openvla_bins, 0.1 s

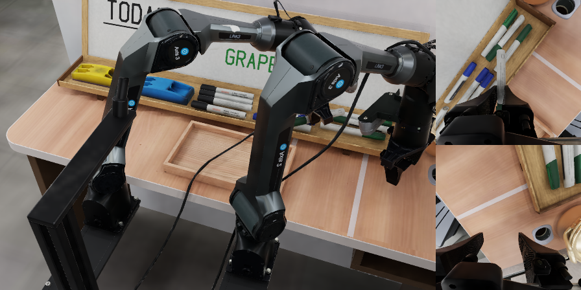R 358 45 942, 6 75 65, 70 -50 51, 69. L 208 -64 1053, 24 59 77, 34 69 -64, 15. Camera 765, 0 -73 -68

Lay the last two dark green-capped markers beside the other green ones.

130 133 123 130 133 134 178 136 129 127 128 139 139 0
